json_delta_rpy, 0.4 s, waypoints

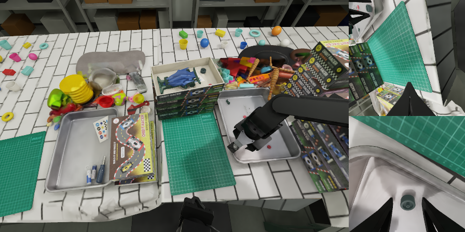R 425 -223 16, 1 0 -100, 82 57 1, 43. L 233 -27 84, 64 -18 -74, -71 21 -67, 0. Base. Camera 218 24 567, 50 1 -86, 0 -100 -1

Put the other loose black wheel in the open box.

{"right": {"position": {"x": 0.1, "y": 0.3, "z": 0.2}, "grip": 0.10}, "left": {"position": {"x": -0.2, "y": 0.0, "z": -0.1}}}
